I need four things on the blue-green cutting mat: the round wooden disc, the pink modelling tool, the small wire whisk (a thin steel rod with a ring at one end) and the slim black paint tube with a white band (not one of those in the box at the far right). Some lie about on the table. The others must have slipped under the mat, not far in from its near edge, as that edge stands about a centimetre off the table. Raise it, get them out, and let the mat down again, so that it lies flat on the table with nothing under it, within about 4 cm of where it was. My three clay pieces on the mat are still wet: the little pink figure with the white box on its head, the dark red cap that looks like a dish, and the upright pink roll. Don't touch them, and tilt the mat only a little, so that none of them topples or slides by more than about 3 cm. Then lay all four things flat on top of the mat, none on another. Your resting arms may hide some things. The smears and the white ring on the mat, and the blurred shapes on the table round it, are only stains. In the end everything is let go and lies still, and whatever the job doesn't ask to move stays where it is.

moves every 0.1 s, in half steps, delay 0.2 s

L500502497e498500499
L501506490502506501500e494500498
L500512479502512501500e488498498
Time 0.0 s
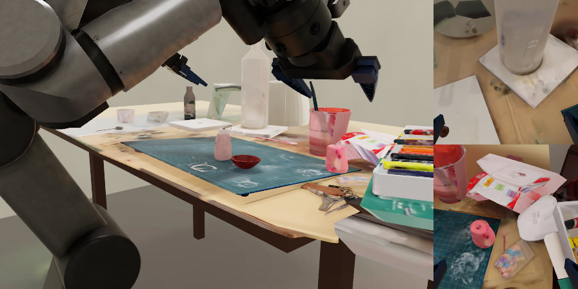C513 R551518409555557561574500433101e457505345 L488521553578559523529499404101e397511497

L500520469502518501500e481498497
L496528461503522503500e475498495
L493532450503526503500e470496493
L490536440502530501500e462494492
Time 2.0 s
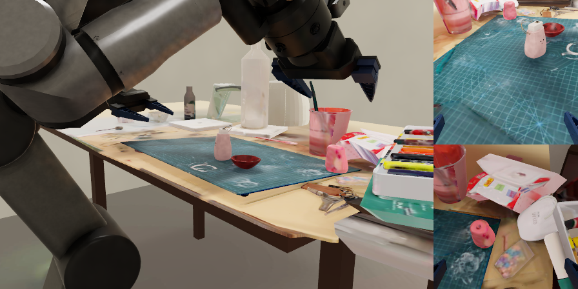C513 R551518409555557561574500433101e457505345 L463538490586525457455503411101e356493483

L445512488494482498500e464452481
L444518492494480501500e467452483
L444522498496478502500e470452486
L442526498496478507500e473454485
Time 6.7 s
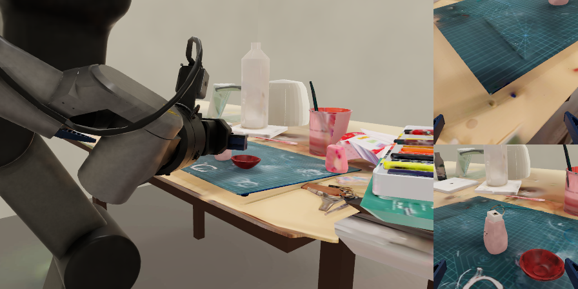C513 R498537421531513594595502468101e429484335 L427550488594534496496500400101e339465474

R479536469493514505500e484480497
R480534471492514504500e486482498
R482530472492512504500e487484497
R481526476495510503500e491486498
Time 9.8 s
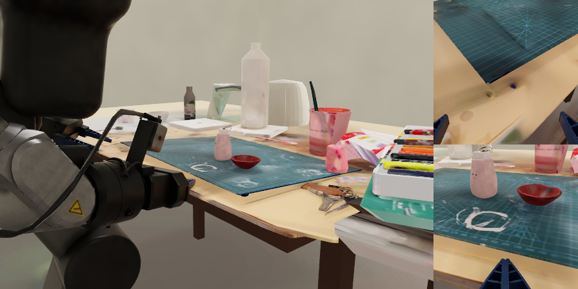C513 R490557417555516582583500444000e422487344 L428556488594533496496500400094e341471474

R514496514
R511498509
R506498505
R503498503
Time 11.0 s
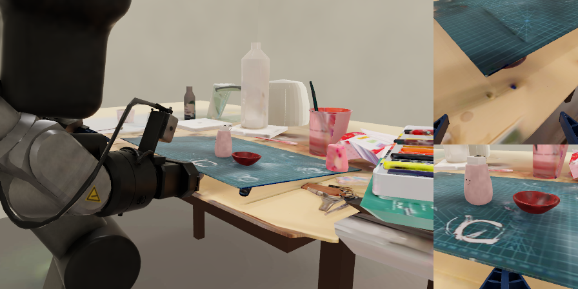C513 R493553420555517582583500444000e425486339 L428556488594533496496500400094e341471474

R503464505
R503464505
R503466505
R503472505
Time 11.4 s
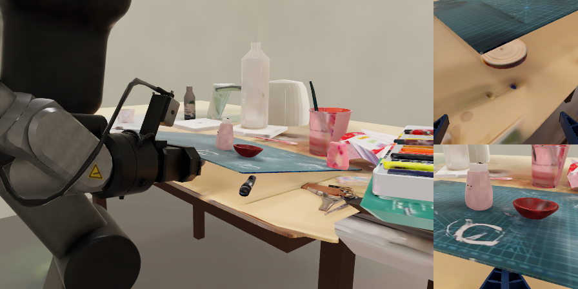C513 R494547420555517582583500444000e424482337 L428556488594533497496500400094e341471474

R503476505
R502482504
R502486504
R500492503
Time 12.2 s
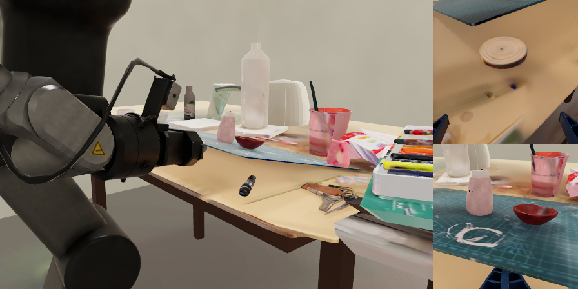C513 R494542421555517582583500444000e423479335 L428556488594533497496500400094e341471474

R500496503
R500496503
R502496501
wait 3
L508500499
L518502500
L541502498
L558502496
L568500497
L571502496
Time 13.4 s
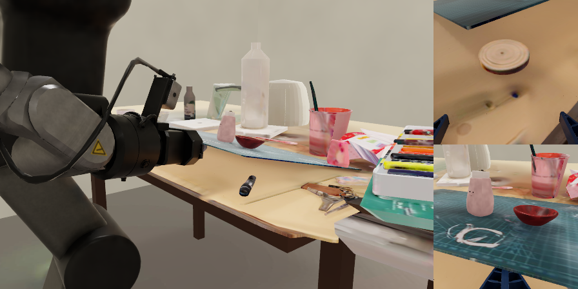C513 R494541421555516582583500444000e423479335 L433556488594533497497500400094e342473474

L565500497
L557500498
L538500498
L525498498
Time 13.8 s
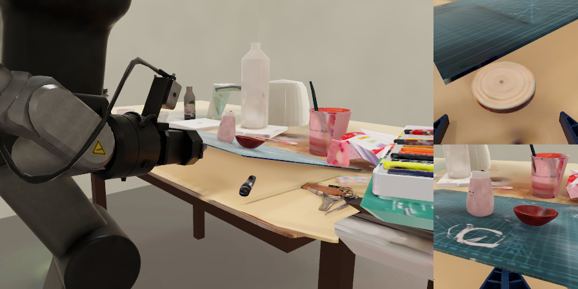C513 R494541421555516582583500444000e423479335 L446557488594533497497500400094e345478476

L511500499
L506498499
hold
hold
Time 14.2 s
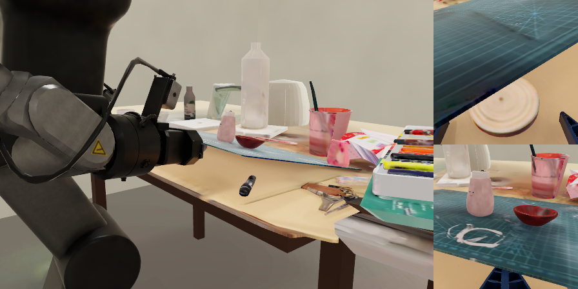C513 R494541421555516582583500444000e423479335 L451557487594533497496500400094e346481477

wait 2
L503502500
L506502499
L516502500500500500495
L524502499500500500495
L528500497501500498495
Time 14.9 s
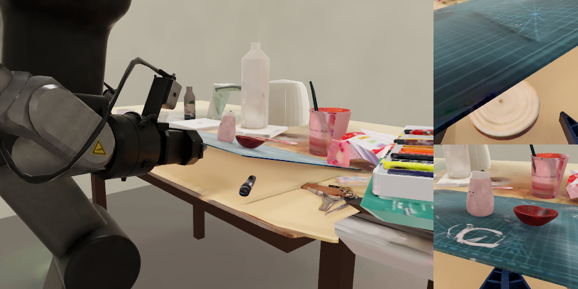C513 R495541421555516582583500444000e423479335 L451557487594533497496500400093e346481477

L527500499
L518500500
L513500500
L506500499500500500462
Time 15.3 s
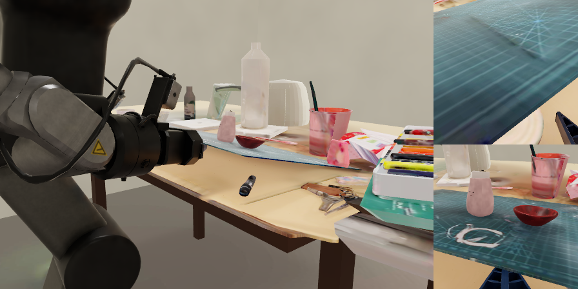C513 R495541421555516582583500444000e423479335 L457558487595532497496500400087e348484478

L503500500500500500462
L500500500500500500475
L500500500500500500484
L500500500500500500484
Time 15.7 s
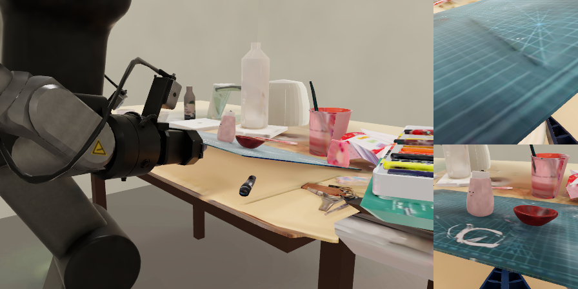C513 R495541421555516582583500444000e423479335 L457558487595532497496500400065e348484478

L500500500500500500484
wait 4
L492496504
L485494506
L462490523
L445488538
L426498558
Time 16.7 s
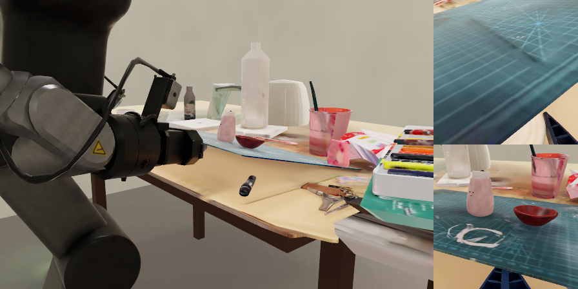C513 R495541421555516582583500444000e423479335 L455557488595532496496500400065e347483479

L417502569
L429506563
L446508552
L469508531
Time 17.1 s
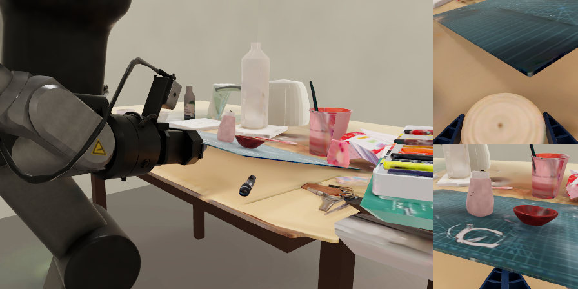C513 R495541421555516582583500444000e423479335 L441556498595532496496500400065e344477482

L484510523
L494506513
L497502510
L498500506
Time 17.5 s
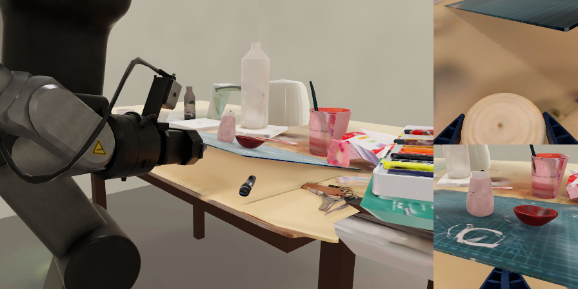C513 R495541421555516582583500444000e423479335 L436557504594533496496500400065e344476484

L498500506
L499500504
L499500504
L499500504
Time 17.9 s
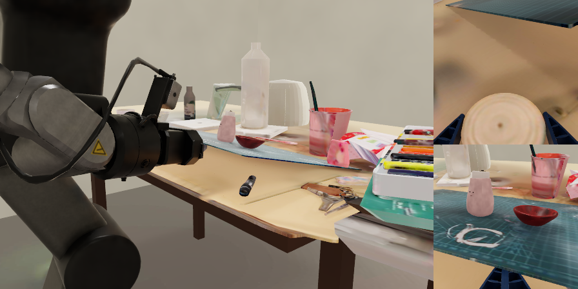C513 R495541421555516582583500444000e423479335 L435558504595532496496500400065e345477485

L499500504
L499500504
L499500504
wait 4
L500500500500500500516
L500500500500500500516
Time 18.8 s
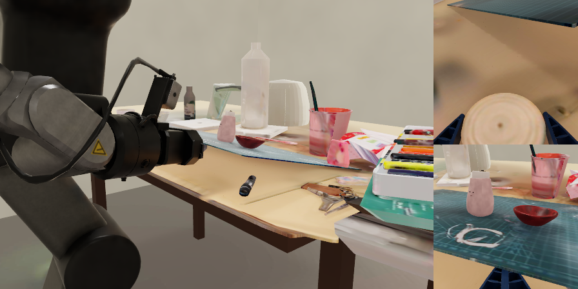C513 R495541421555516582583500444000e423479335 L435558505595532497496500400065e345477485

L500500500500500500513
hold
hold
hold
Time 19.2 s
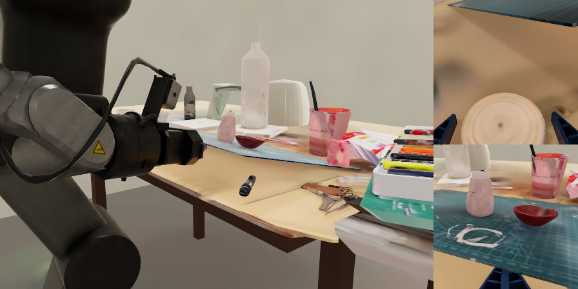C513 R495541421555516582583500444000e423479335 L435558505595532497496500400080e345476485

hold
L494492501
L489484501
L481474479500500497494
L478468461498500493494
L483472433497500487484
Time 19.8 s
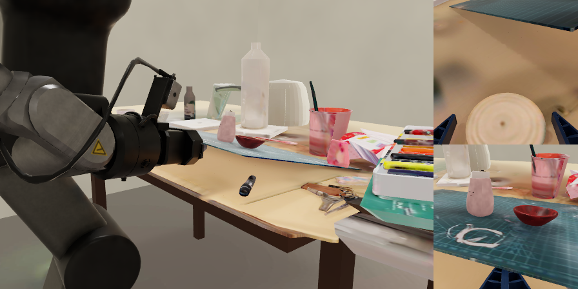C513 R495541421555516582583500444000e423479335 L434556505595532497496501400080e344475484

L492476415499500486487
L522482409497500485475
L549484413497500482481
L568484416498500477472
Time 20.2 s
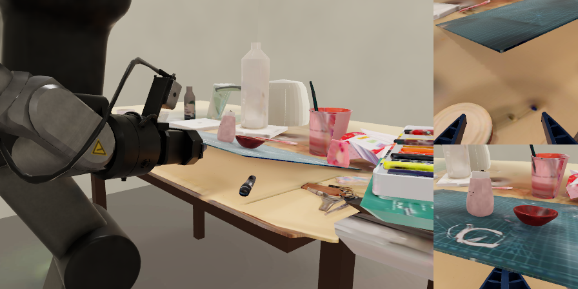C513 R495541421555516582583500444000e423479335 L432550491597524496496501400059e342473475

L574484418498500477481
L574488424498500480472
L572488427498500483481
L567488439499500486481
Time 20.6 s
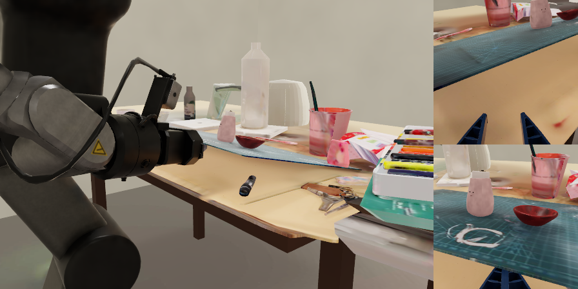C513 R495541421555516582583500444000e423479335 L444548475599510496496500400024e346481465

L564490452497500487490
L558492471498500493500
L555492481
L549488489
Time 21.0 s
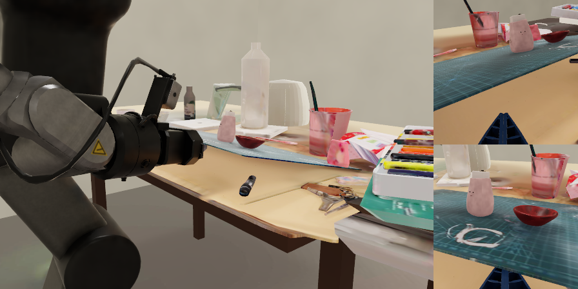C513 R495541421555516582583500444000e423479335 L457546464600501496496500400000e352488459

L542486491
L525484495
L513482497
L505486497
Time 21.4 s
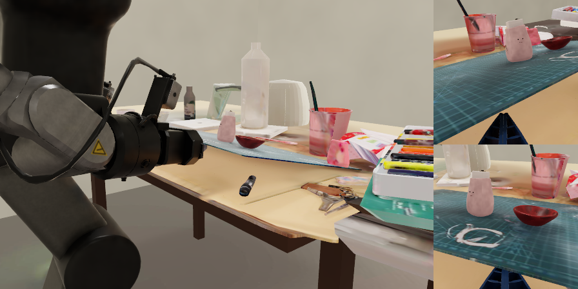C513 R495541421555516582583500444000e423479335 L466544463600501496496500400000e355490458

L501488496
L499490494e493496512
L498494496e494498513
L501496496
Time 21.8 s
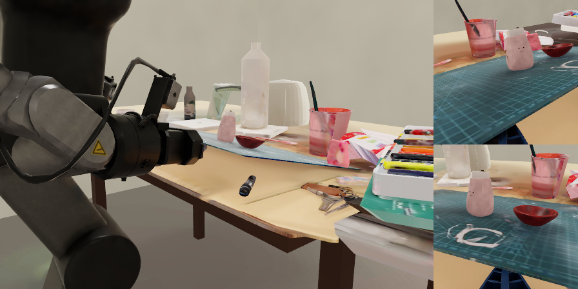C513 R495541421555516582583500444000e423479335 L467542463600501496496500400000e354490458

L503496497
L503496497
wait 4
R500506500
R498512499
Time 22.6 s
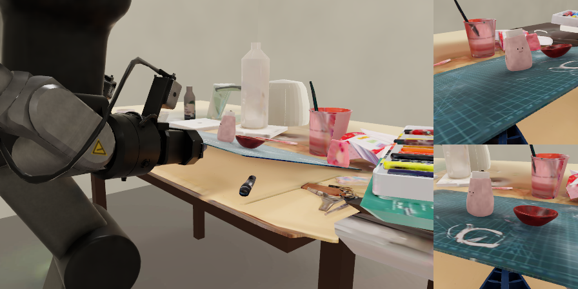C513 R495541421555516582583500444000e423479335 L467541462600501496496500400000e353489460

R498522483499498502500
R500530469496494502500
R507536448492488504500
R510534435492484504500
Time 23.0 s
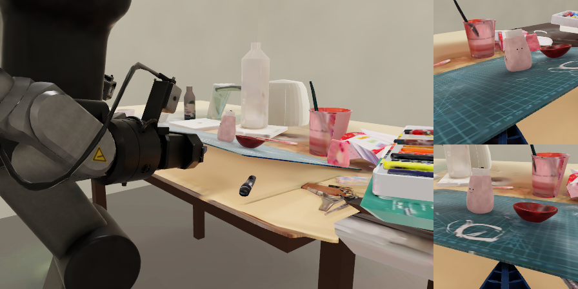C513 R495543419554516583584500445000e425479334 L467541462600501496496500400000e353489460

R521532434489482504514
R531532438489482504512
R543528442489480504524
R547528443489480504516
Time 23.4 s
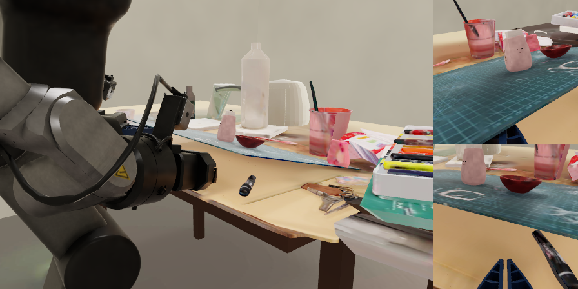C513 R497549408544522587589501455008e436478327 L467541462600501496496500400000e353489460

R547522450490482502523
R541522454490484502516
R530516468492488501509
R521512478494492501500
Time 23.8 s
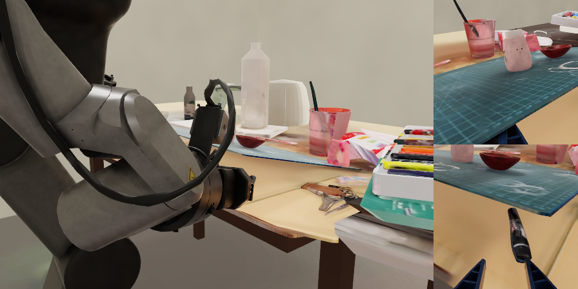C513 R506553398531528591595501467038e450477321 L467541462600501496496500400000e353489460

R506508490
R499508494
R497506497
R497504497
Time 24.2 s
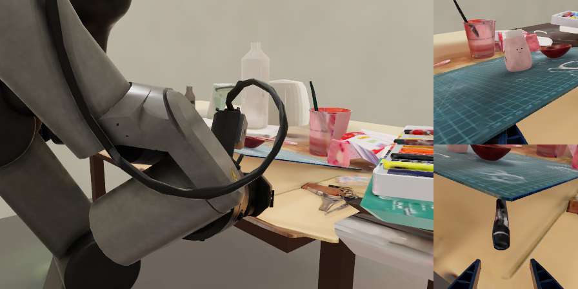C513 R510555394527530591596500472042e457477319 L467541462600501496496500400000e353489460

R497504497
R497504497
R497504497
R497504497
R497504497
R498504499
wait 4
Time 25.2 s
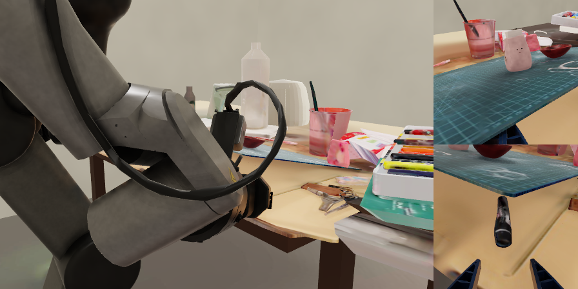C513 R509555394526531591596500472042e457477320 L467541462600501496496500400000e353489460

R502502510
R505504519
R508502543
R511504559501498498500
R513502563
R514502556
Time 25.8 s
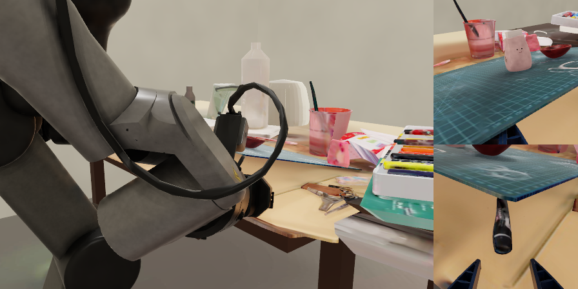C513 R511557399526532591596500472042e458479320 L467541462600501496496500400000e353489460

R510502547
R508500540
R507500526
R504500517
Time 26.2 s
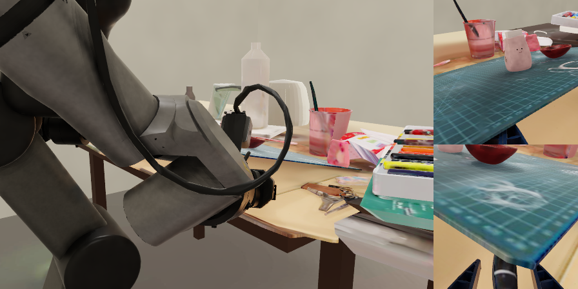C513 R513558409526531591596500473042e460483323 L467541462600501496496500400000e353489460

R501500508
R499500504
hold
hold
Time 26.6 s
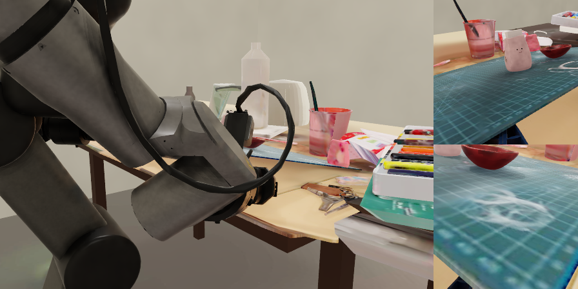C513 R514558412526531591596500473042e461484323 L467541462600501496496500400000e353489460

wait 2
R500500500500498500460
R500500500500498500460
R501500498500500500473
R501500498500500500483
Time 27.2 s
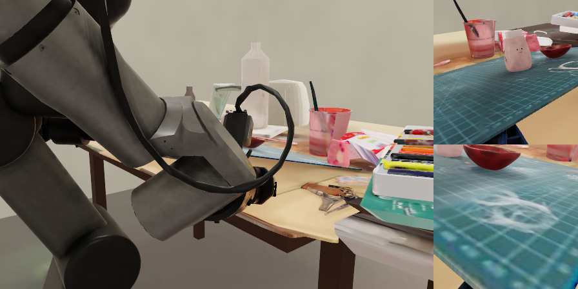C513 R513558412525531592596500473023e461484323 L467541462600501496496500400000e353489460

R501500498500500500483
R501500498500500500483
R501498493
R497496487
R496490471500504500490
R496486455500508500490
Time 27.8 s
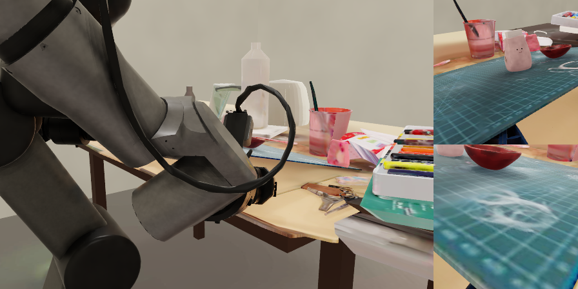C513 R513558412525531592596500474018e461483323 L467541462600501496496500400000e353489460

R496486429500522500490
R498486412500532500490
R501486405499542502490
R510482407500546500490
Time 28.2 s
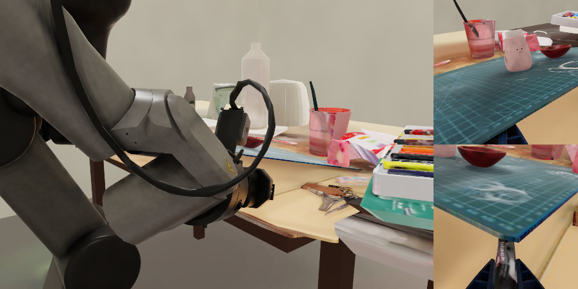C513 R512555399537531588592500461018e451479322 L467541462600501496496500400000e353489460

R509486430500536500490
R506490453498524499490
R505492478498512499490
R502496491
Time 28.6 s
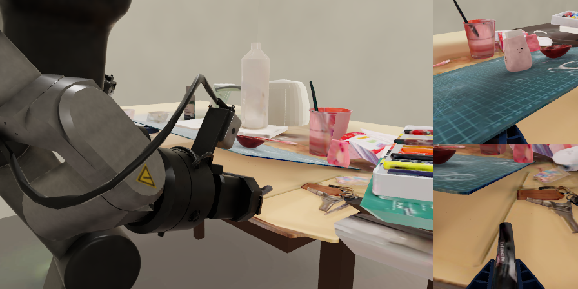C513 R514553386556531577580501441018e439475323 L467541462600501496496500400000e353489460

R504496498
R504496498
R504496498
R504496498
R504496498
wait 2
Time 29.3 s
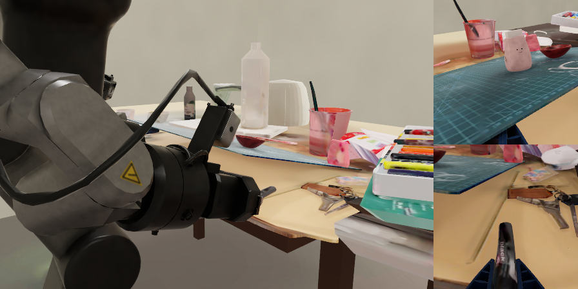C513 R514553384559532574578500438018e436474324 L467541462600501496496500400000e353489460

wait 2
L499504502
L499508504
L498518509501500506500
L500522513501500511500
L498526514501500511500
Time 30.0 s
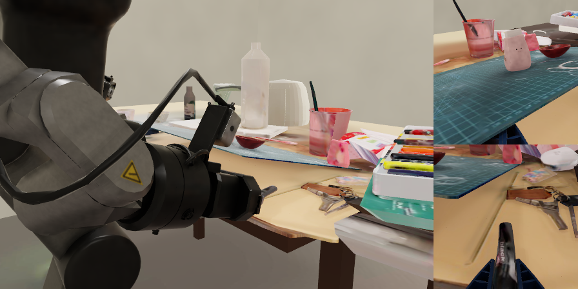C513 R514552384559531574578500438018e436474324 L467542462600501496496500400000e353490460

L497526513501500511500
L497530513501500514500
L497528510503500513500
L496528507501500514500
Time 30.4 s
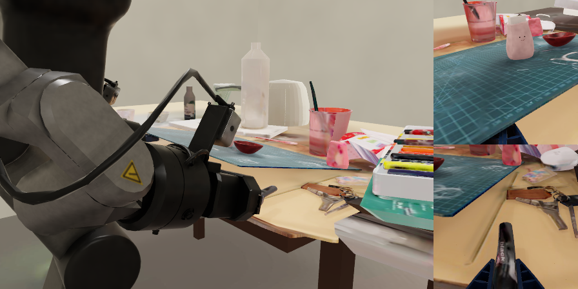C513 R514552384559531574578500438018e436474324 L466547464599510496496499400000e353489462

L496530505500500516500
L497526500500500516500
L497524497502500517500
L498520496501500511500
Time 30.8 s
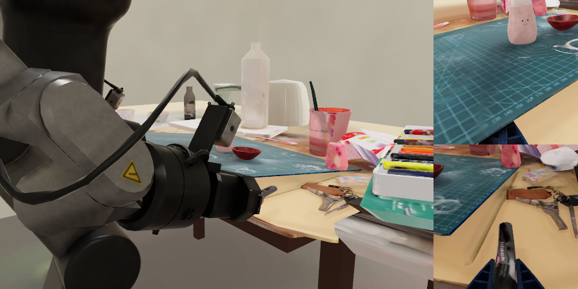C513 R514552384559531574578500438018e436474324 L465553465598520496496500400000e352489463

L497516495501500508500
L494514495499500507500
L492508494
L488504493
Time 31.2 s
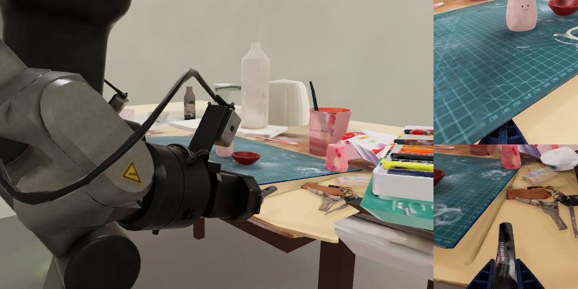C513 R514552384559531574578500438018e436474324 L465557465596528496496500400000e352488464

L485504490
L485502490
L484502492
L481502492
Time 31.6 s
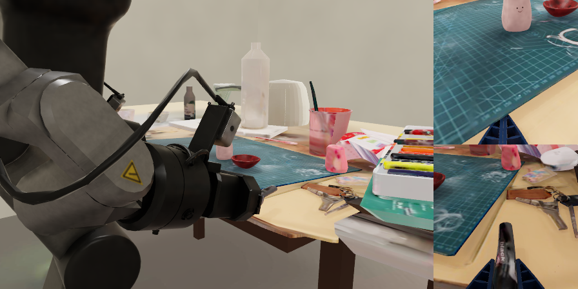C513 R514552384559531574578500438018e436474324 L463557463596529496496500400000e351487463

L475504492
L475508495
L478508498
L487506503
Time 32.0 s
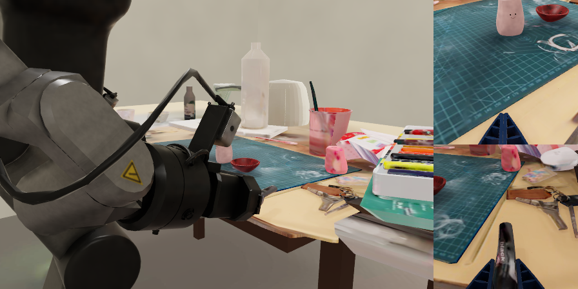C513 R514552384559531574578500438018e436474324 L459556461596528496496499400000e350485461

L492506504
L495506503
L495506503
L497506503
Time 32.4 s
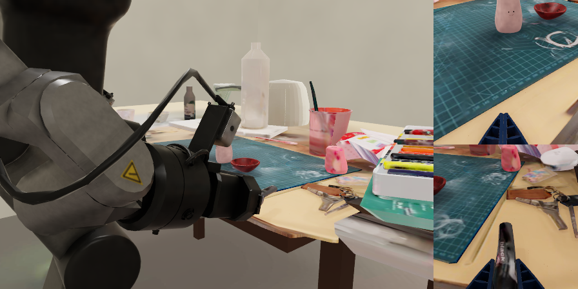C513 R514552384559531574578500438018e436474324 L458557460596528496496499400000e349484460

L497506503
L497506503
L496506502
L496506502
L497506503
L497504503
L497504503
L497504503
L499504502
L499504502
L499504502
L499504502
L499504502
L499504502
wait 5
R500500516 L494492510
R502500533500502500490 L486486520
R504502571501506498490 L471478541502500501514
R506500599503510500490 L460472558500500503508
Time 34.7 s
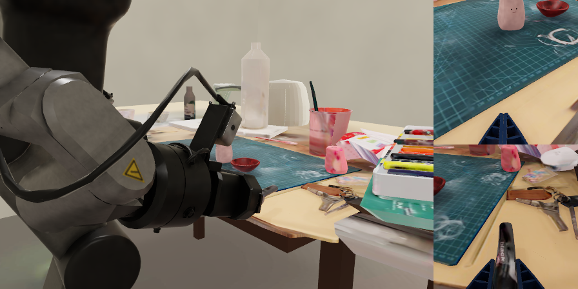C513 R515552385559532574578500437018e436475325 L457557462596529496496500400000e348483462

R508496616503510500490 L448480574500500503524
R508498616503510500490 L443490580500498503518
R507502589503508500490 L439498585501498506533
R506508562 L439500585501498506523
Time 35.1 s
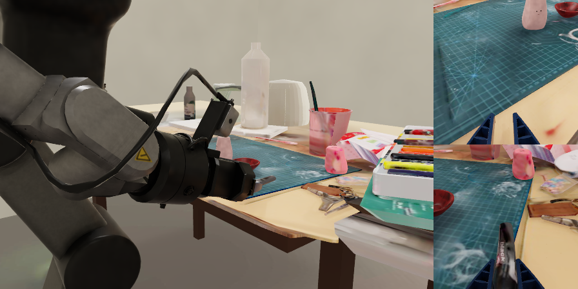C513 R516553403564532569574499432018e431482331 L448553475595530497497499400020e344476469

R503516531 L438500586503498505534
R500520513 L439500585501498506523
R499518502 L447500573501500506531
R499512502 L456500562502500504520
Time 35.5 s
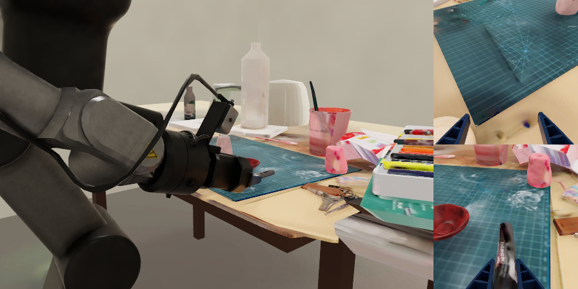C513 R517555414566531568572500430018e429488338 L436552493594533499499500400063e341471477

R497506503 L470498542500500503511
R497504503 L483500527
L494498510
hold
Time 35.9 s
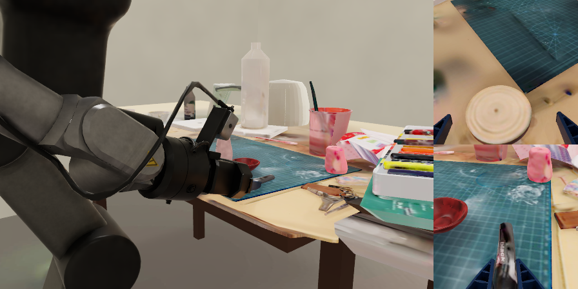C513 R517557414566531568572500430018e430489339 L428552504593536500500500400088e341467483

hold
hold
hold
hold
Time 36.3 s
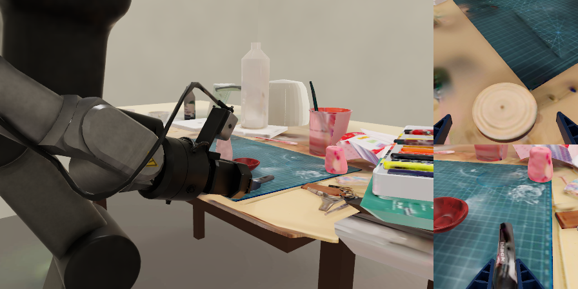C513 R517557414566531568572500430018e430489339 L428552505593536500499500400088e341467484

hold
R500500500500500500520 L518508500
R500500500500500500520 L537516500
R498490499500500500516 L539522496
R497480497 L529524496
R489458488500500500509 L515522497
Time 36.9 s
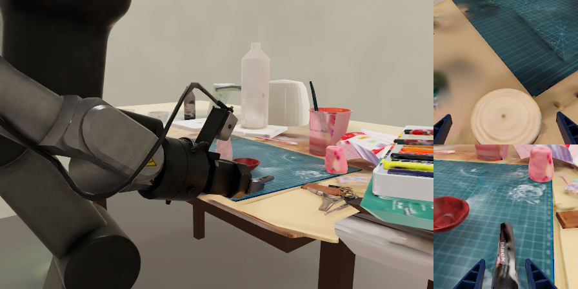C513 R517557414566531568572500430036e429488338 L432554505593536499499500400088e342470485

R481440479500500500509 L508516499
R465430458500502500540 L504510498500500500460
R451426443500502500540 L501506498500500500460
R457446451499500502540 L500504497500500500474
